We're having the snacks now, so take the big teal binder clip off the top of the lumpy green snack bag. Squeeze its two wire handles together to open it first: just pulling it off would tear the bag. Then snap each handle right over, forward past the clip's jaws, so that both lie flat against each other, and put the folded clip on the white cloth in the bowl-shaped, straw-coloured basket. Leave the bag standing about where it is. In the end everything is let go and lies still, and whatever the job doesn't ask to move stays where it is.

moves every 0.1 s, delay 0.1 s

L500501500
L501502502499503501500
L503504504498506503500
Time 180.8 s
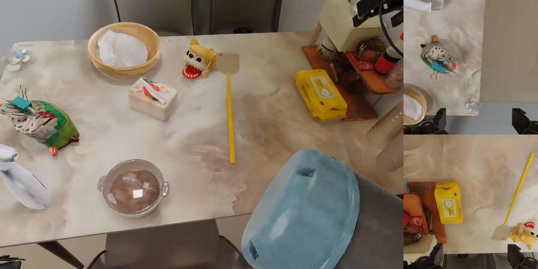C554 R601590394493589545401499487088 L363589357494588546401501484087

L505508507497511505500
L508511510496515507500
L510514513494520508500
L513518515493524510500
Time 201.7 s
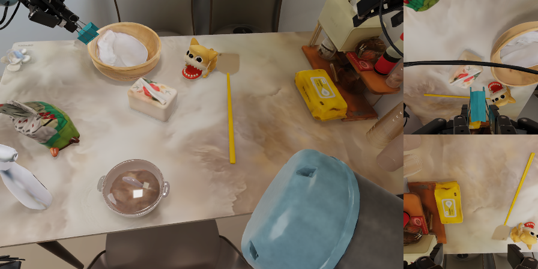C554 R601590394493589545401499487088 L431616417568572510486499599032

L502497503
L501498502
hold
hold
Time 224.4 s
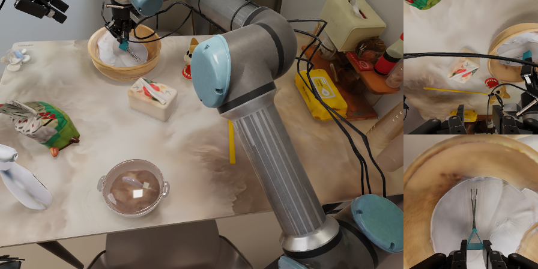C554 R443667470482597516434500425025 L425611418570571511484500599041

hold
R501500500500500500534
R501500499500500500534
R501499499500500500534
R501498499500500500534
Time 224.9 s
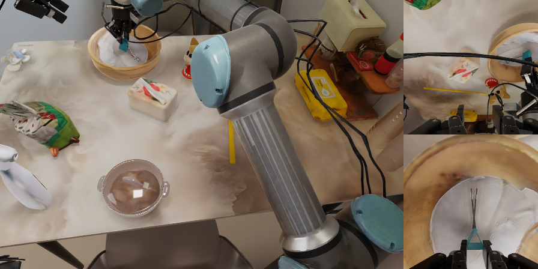C554 R443667470482597516434500425026 L425611418570571511484500599041

R501495500500500500531
R500493500501500500515
R501487500
R502481499
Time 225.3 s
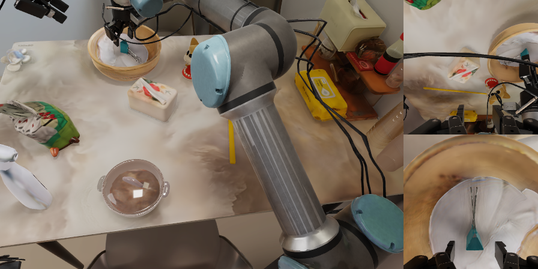C554 R443668469482597515434500425059 L425611418570571511484500599041

R503477498
R504474497
R505472496
R504476497
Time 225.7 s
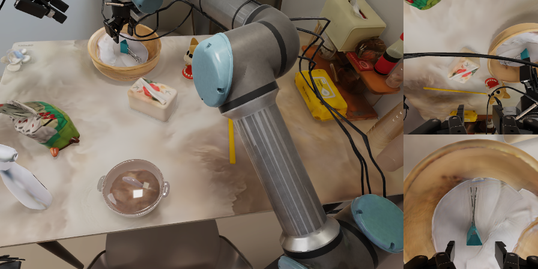C554 R444664469482597516434500425059 L425611418570571511484500599041

R504476497
R504476498
R505474498
R505473497
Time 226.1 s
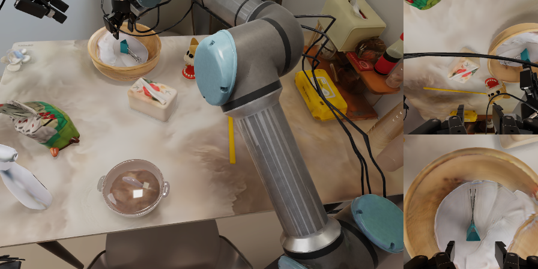C554 R445659468482597515434500425059 L425611418570571511484500599041

R505471498
R504470498
R503476499
R502482499
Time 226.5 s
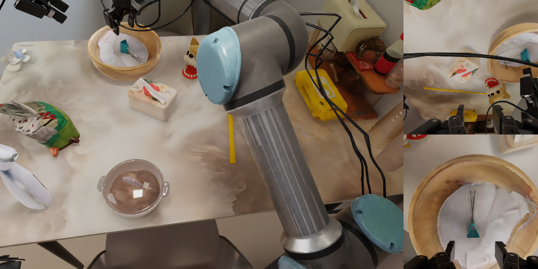C554 R446654467482597515434500425059 L425611418570571511484500599041

R501487500
R501490501
R500492501
R500493501
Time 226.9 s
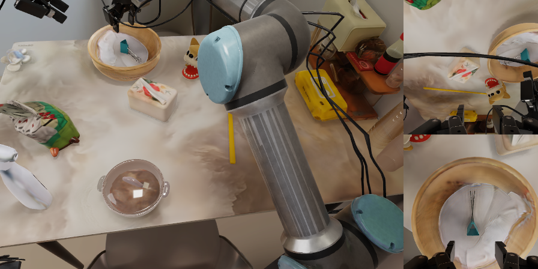C554 R446652467482597515434500425059 L425611418570571511484500599041

R500494501
R500495501
R500497501
hold
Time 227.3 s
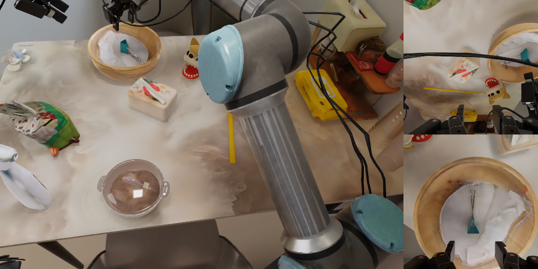C554 R446650467482597516434500425059 L425611418570571511484500599041

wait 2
R500502499
R500502499
R500502499
R500502499
hold
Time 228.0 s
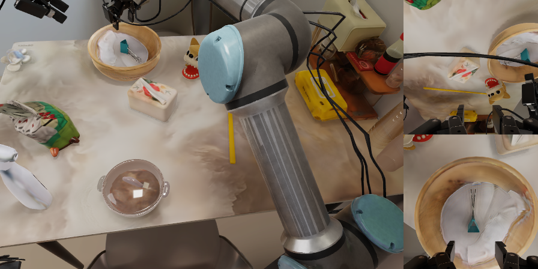C554 R446650467482597516434500425059 L425611418570571511484500599041

hold
hold
hold
hold
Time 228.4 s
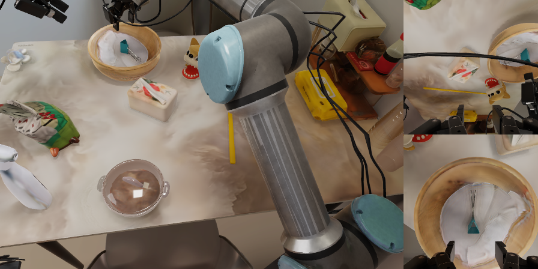C554 R446650467482597516434500425059 L425611418570571511484500599041

hold
hold
hold
hold
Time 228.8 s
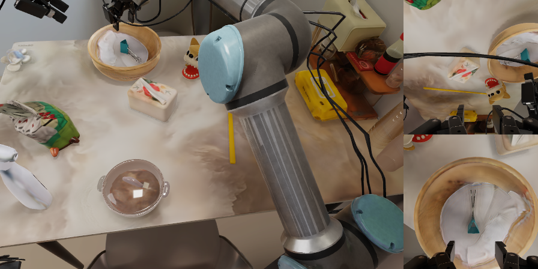C554 R446650467482597516434500425059 L425611418570571511484500599041

hold
hold
hold
hold
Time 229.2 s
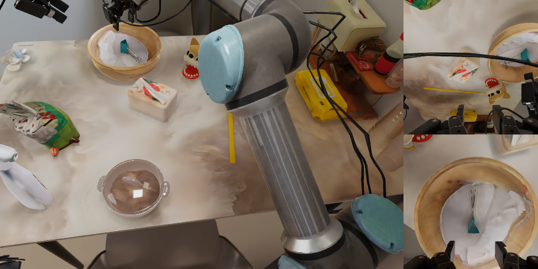C554 R446650467482597516434500425059 L425611418570571511484500599041

hold
hold
hold
hold
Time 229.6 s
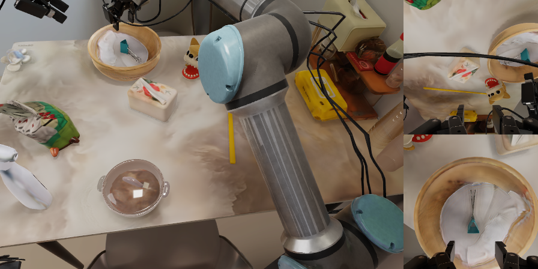C554 R446650467482597516434500425059 L425611418570571511484500599041

done
